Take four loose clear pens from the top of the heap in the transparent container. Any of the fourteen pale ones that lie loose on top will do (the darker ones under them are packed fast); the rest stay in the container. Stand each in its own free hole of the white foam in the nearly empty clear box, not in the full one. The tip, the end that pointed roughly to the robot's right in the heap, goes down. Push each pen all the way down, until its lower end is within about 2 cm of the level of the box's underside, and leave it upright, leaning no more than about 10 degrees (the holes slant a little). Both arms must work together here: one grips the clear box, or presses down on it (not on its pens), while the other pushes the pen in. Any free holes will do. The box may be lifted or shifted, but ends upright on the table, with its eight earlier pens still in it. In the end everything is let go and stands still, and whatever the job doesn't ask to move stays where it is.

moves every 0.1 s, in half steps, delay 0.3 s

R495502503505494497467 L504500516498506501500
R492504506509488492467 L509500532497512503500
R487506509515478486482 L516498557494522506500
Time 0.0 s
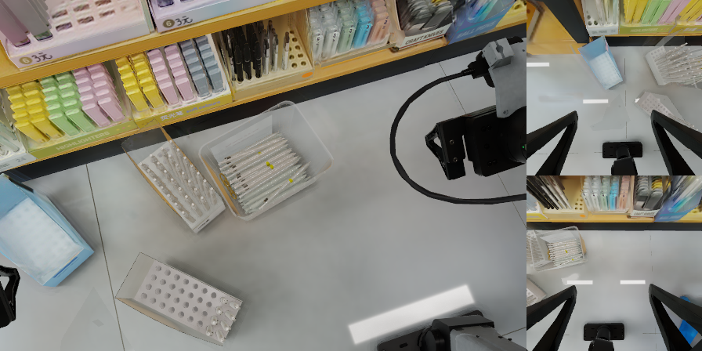C572 R566623304489590543596499527098 L413625260485590540595502530098

R479504508522468482500 L525494577495528509500
R483498507522472484500 L517492560497522510500
R484496510524472482500 L522496557497524510500
R483494514527470479500 L526498558496526511500
R484498512522474482500 L523494553497524510500
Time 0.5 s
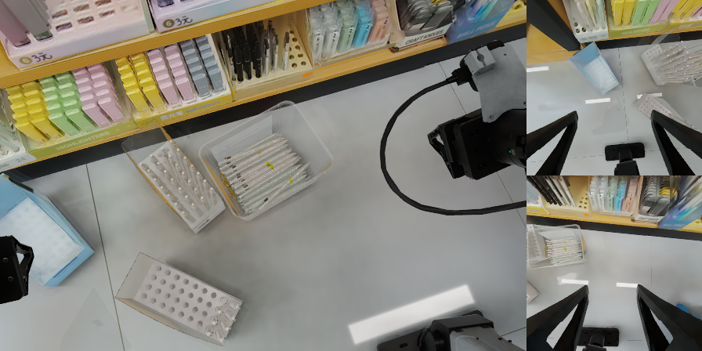C572 R563625305488588546592492538066 L417626271489592538598505518098

R484496512525474480500 L531502557496526511500
R483494514527472479500 L534508559495526511500
R484496510524476482500 L531504549496524511500
R483494509527474481500 L538508553497526510500
R480494511529472480500 L540510554496526511500
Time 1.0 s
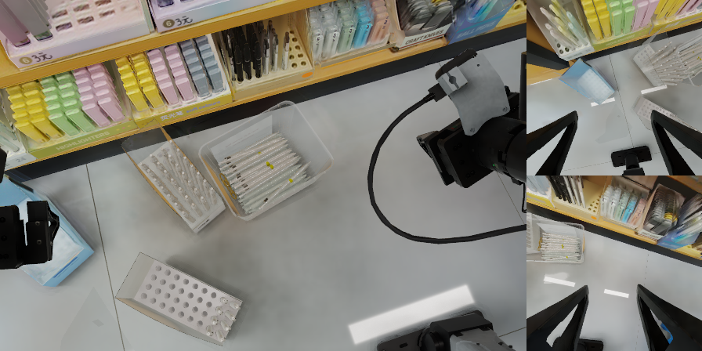C572 R560627307489583555583478551066 L423628282489593536599510503098

R483494509525476480500 L535504548499522510500
R483492509527476479500 L545512551497524510500
R480490511530474478500 L547516552496526511500
R483494507527478481500 L540512546497522510500
R481492507529476482500 L549516546496524511500
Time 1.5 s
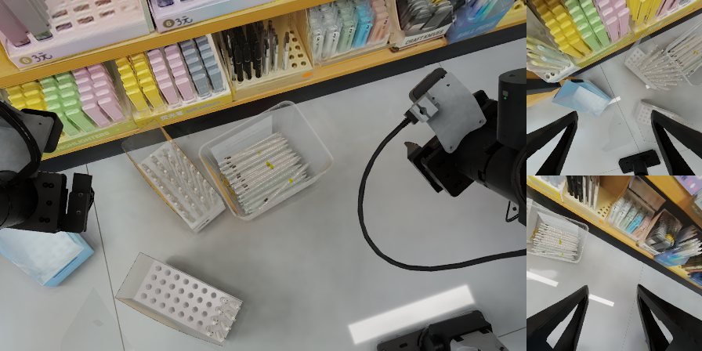C572 R556628309487576564570462560066 L433632293491593535598515486098

R481490509531476480500 L551518545496526511500
R481492507529478482500 L543514536499522510500
R480490504529478480500 L552520537497524510500
R477488506534476479500 L553524537496526511500
R482490505529480482500 L545518537499522510500
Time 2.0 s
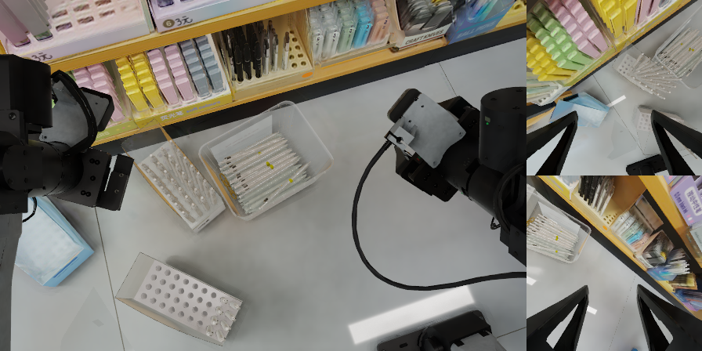C572 R553629309485569570557448564066 L444636301491594534594519472098

R480488502531480482500 L556524536498524512500
R478486504533480481500 L558526535498524512500
R480488502531482482500 L549518532501522511500
R481488500533482481500 L556526530499524510500
R481486500536480480500 L558528528499524510500
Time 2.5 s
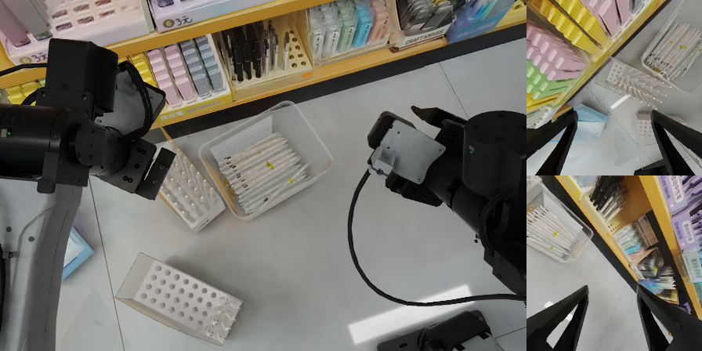C572 R548630309481560578539432562066 L456641308491594533587523457098

R482488499531482482500 L550522528501520509500
R480486498532482483500 L561528527501524511500
R478484497537482482500 L563530528501526511500
R483488495532486485500 L554524527503522509500
R483486493534486483500 L561530525501522509500
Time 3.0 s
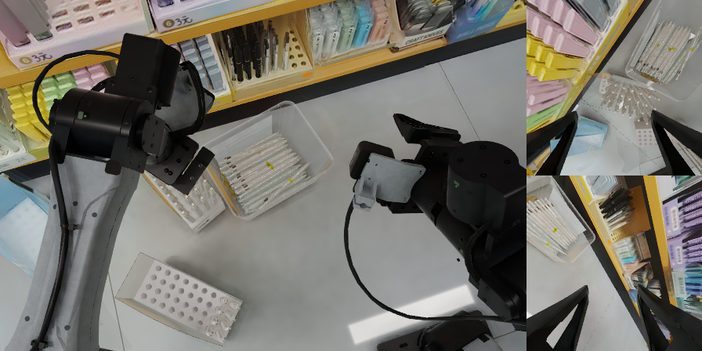C572 R544631308477551583525421556066 L467647311491595531580526446098

R481482492539484483500 L564532524501524511500
R483486493534486485500 L554526523503522509500
R484486491536486484500 L560534514501524511500
R482482490539488483500 L564538511501524511500
R485484489536490486500 L554534514501520509500
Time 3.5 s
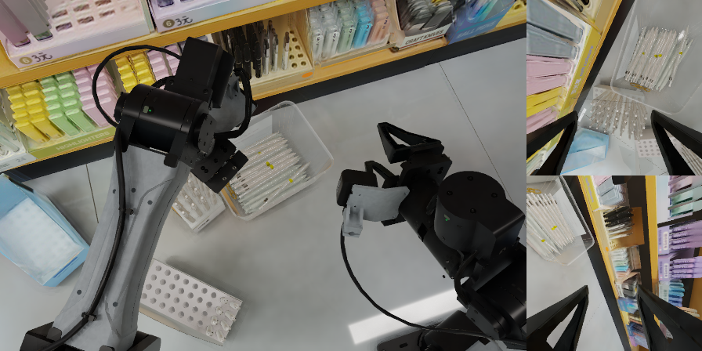C572 R540633305471540587509410544066 L480653314491594532570529435098

R485484487536490486500 L562538515501522509500
R491482489538492486500 L559532514501522509500
R490484486535492488500 L555528513504520507500
R494482492528496492500 L538520507502516507500
R495480494525498493500 L530520503500514506500
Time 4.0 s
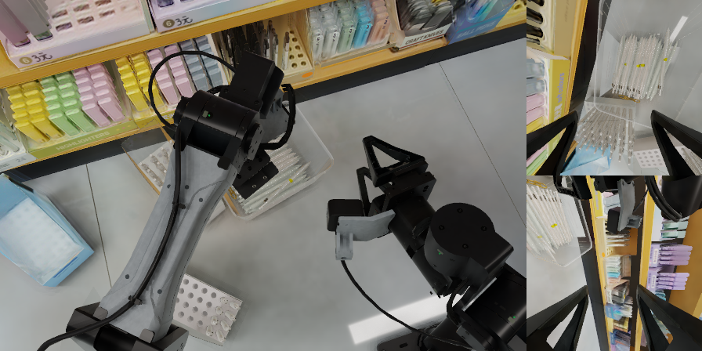C572 R536634302466527590496404528066 L491661314490594532559532426098

R498480493525498495500 L525520506502512507500
R499486491523498494500 L525520506502512507500
R500486492520498496500 L527520502501512504500
R500486494518498497500 L526520504501510504500
R499486496515500498500 L522522505501508504500
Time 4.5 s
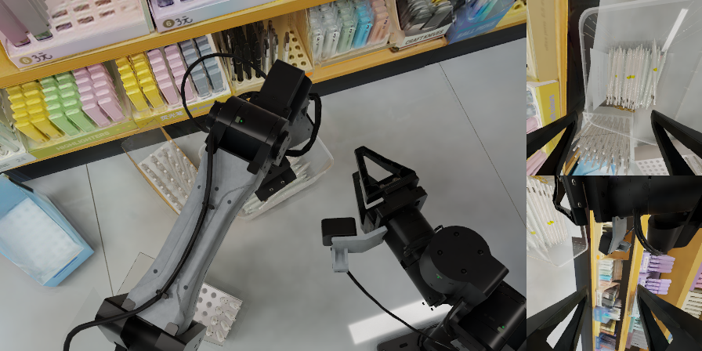C572 R534634300463518591488402515066 L498664314490594533552534421098

R497488495515500498500 L521522506501508504500
R498488493513500498500 L521518506501508504500
R500490494513500500500 L521514506501508502500
R503488497510500501500 L515512505501506502500
R502488499508502502500 L506508500499506504500
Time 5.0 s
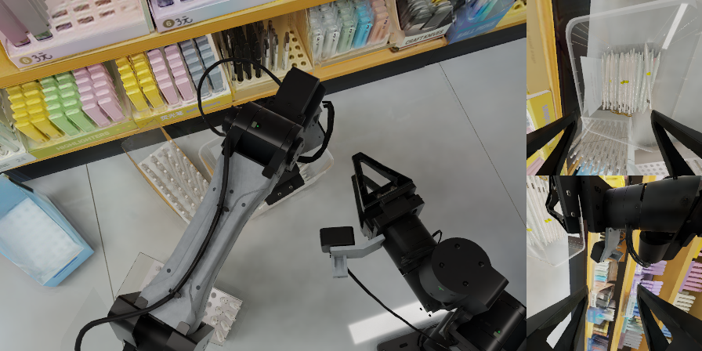C572 R533634299461513591485401508066 L501666314490594533548534419098

R502490501506502502500 L504506501
R502490501506502502500 L502506501
R502490499506502502500 L502508501
R502492499 L501508498
R502496501 L501508498
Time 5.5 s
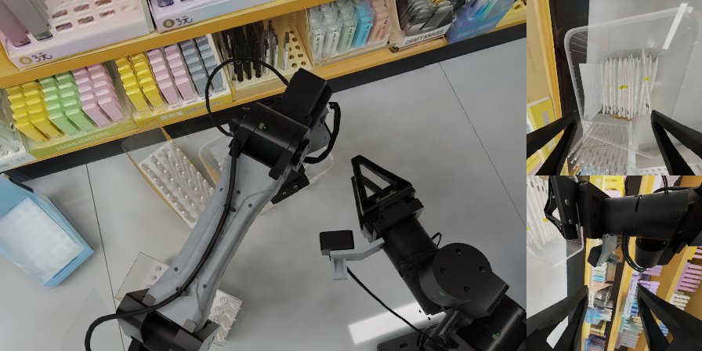C572 R533633298461511591485401505066 L503667314490593534546535419098

L502506499
hold
hold
hold
hold
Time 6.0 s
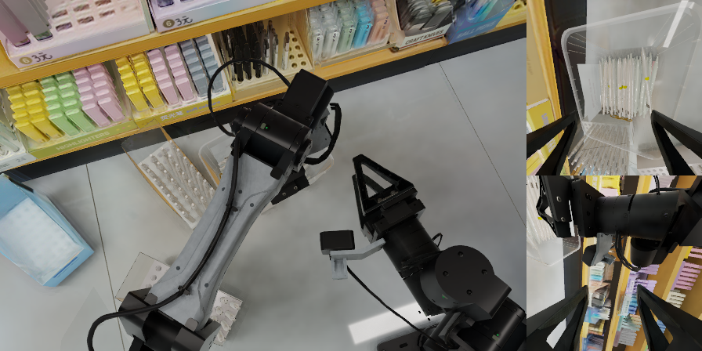C572 R533632298461509592485401503066 L503668314490594534545535418098

L499496502
hold
hold
hold
hold
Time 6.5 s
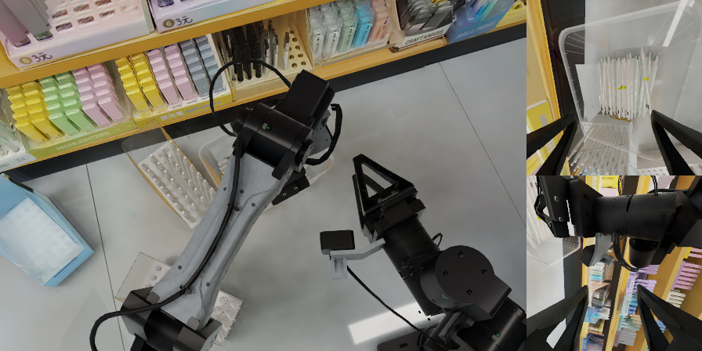C572 R533632298461509592485401503066 L503668314490593534545535418098

hold
L501506496497498497460
L505510491493496496460
L509522486488496492460
L512534481483494488460
L513546477481492488463
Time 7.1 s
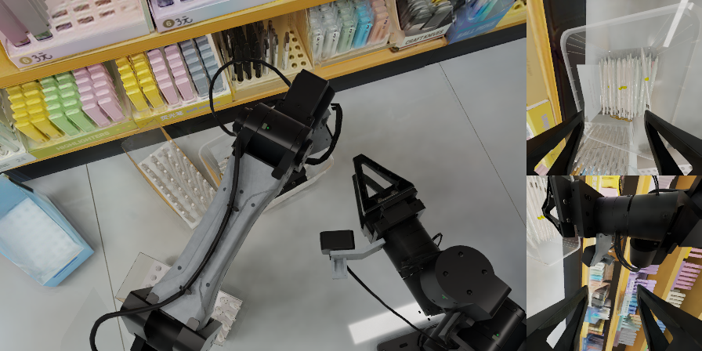C572 R533632298461509592485401503066 L503668314489594534544535417059

L513554479481492488483
L512556483482492490500
L512532493491494489500
L514522502497494489500
L510526503499494491500
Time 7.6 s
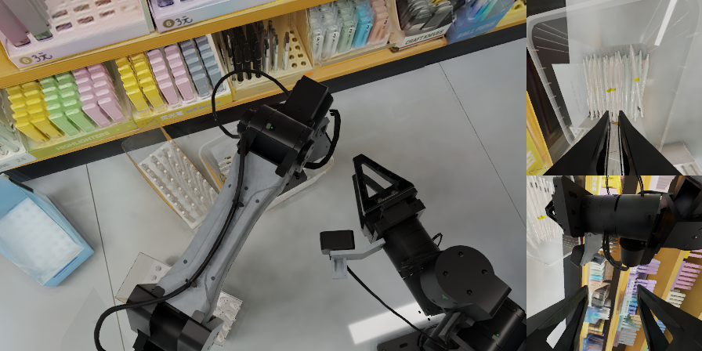C572 R533632298461509592485401503066 L505676310492597523547524415014

L507522504498494493500
L506514506500494492500
L506508508502496492500
L504516507502496492500
L503512505500496494500
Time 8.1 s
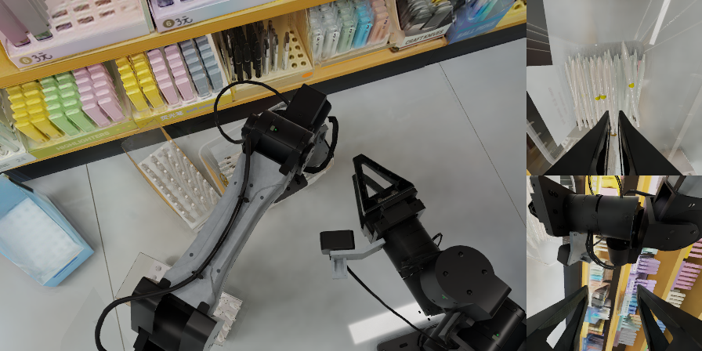C572 R533632298461509592485401503066 L506680310493598521547522415014

L503502505502496492500
L506488508505496491500
L504488507504496493500
L503486505502496492500
L501486504502496492500
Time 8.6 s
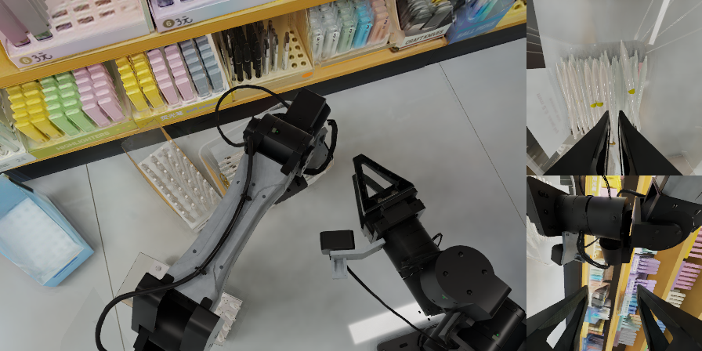C572 R533632298461509592485401503066 L506684310493598520547521415014

L501486504502496494500
L499486504504496495500
L499486502
L500486500
L502486501
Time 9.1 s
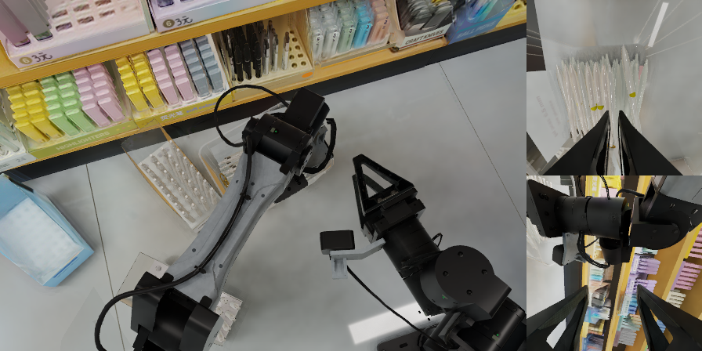C572 R533632298461509592485401503066 L506685311495598520549520415014

L500492500
hold
hold
hold
hold
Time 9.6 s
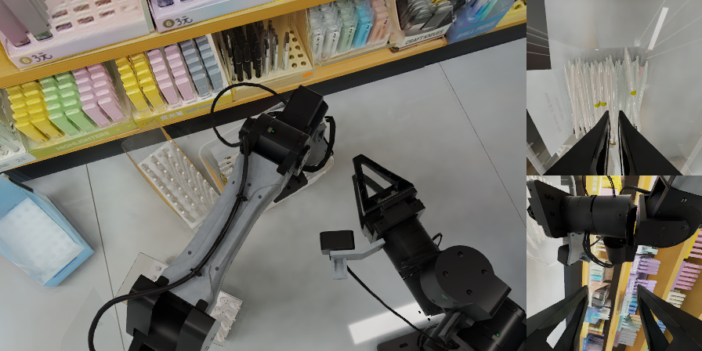C572 R533632298461509592485401503066 L507683311496598522550521416014

hold
L497500503
L496500507
L495506509
L497512510
L499518510
L501524509
L500530508
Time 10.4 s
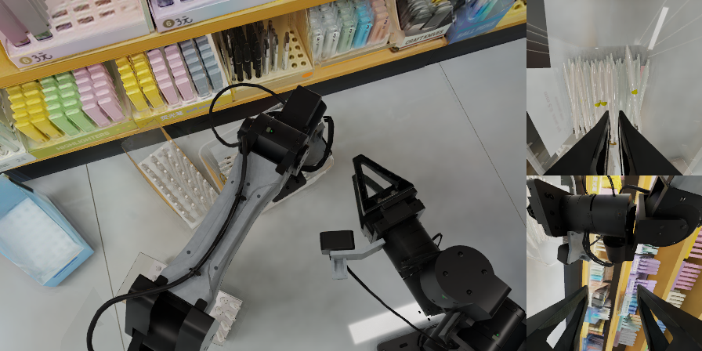C572 R533632298461509592485401503066 L506683311496597522551521416014

L498536506
L499534504
L499526504
L499522502
L499520502
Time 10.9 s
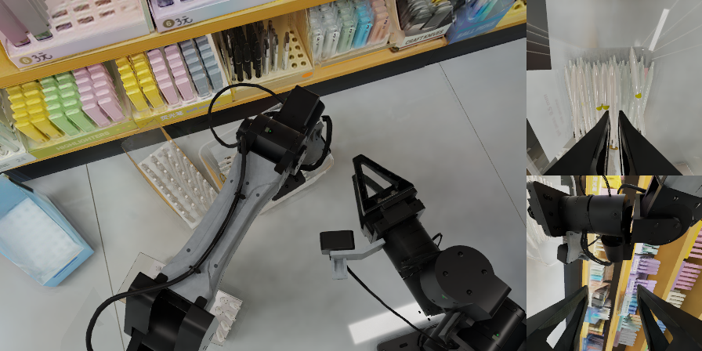C572 R533632298461509592485401503066 L506685312496597523551521417014

L498520499
L498518499
L498518499
L498518499
L498518499
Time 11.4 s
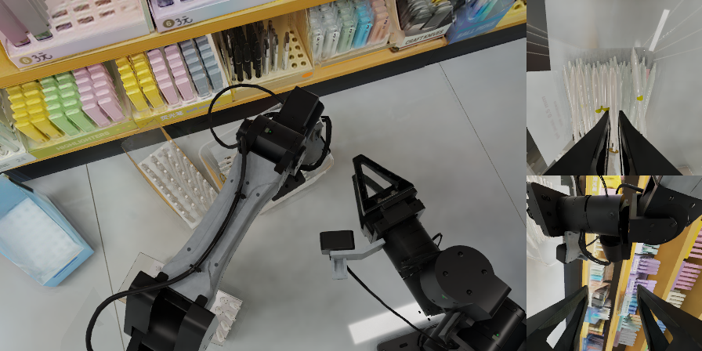C572 R533632298461509592485401503066 L506685313497597523551522417014

L498518499
L501518498
L501514498
L501512498
L501512498
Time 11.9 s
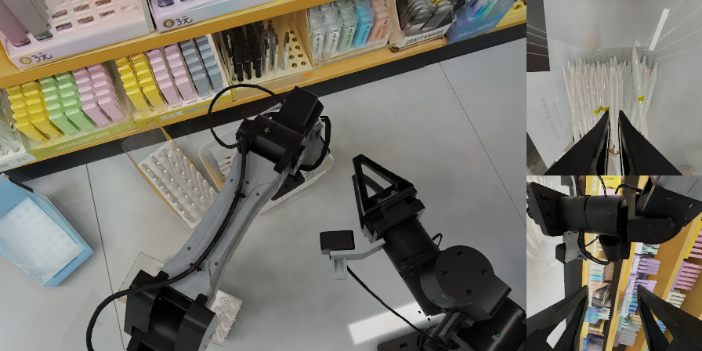C572 R533632298461509592485401503066 L506686313496597523550522416014

L501512498
L501510498
L501510498
L501510498
L501510498
L501510498
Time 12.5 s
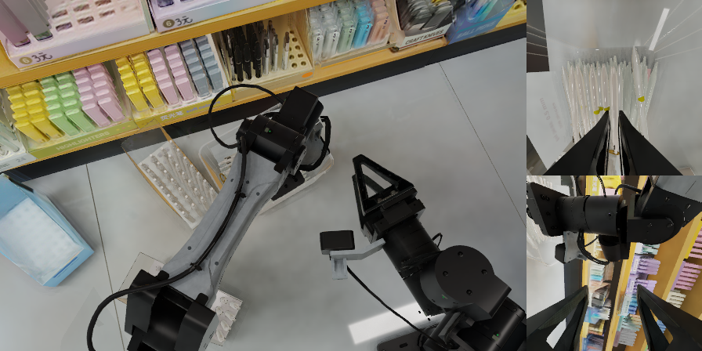C572 R533632298461509592485401503066 L506686313496597523550521416014

L501510498
L501510498
L501510498
L501510498
L501510498498500501486
L501510498498500501486
L498510499498500501493
L497510497497500503493
L497508497497500503493
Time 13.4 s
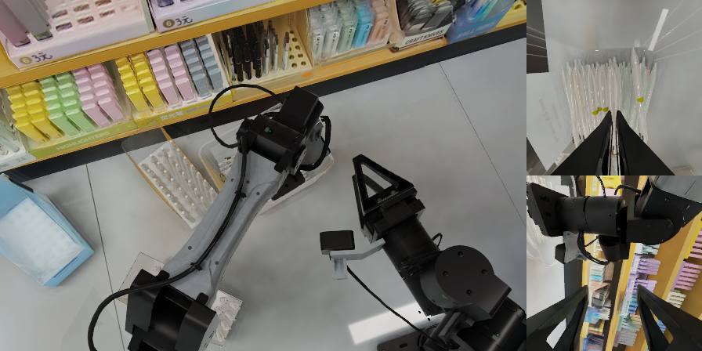C572 R533632298461509592485401503066 L506686313497597523550521416008

L497508497
L497508495
L497508495
L497508495
L497508495
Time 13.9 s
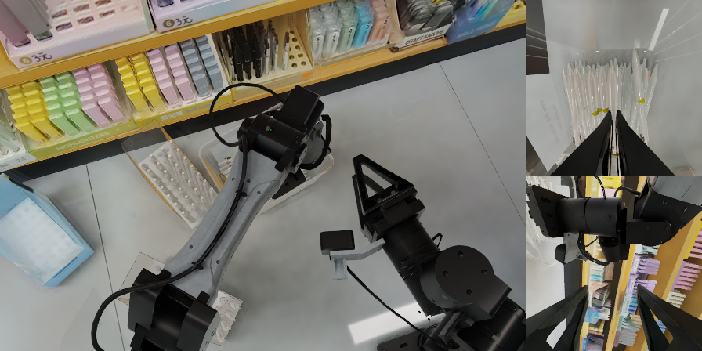C572 R533632298461509592485401503066 L506686313497597522550521416008

L497508495
L497508495
L497508495
L497508495
L497508495
L497508495
L497508495
L497508495
L498490493
L499474491
L499440483499500502493
L497408474502500501493
L499378470507492492493
L501352471516486482493
L506360473517474472493
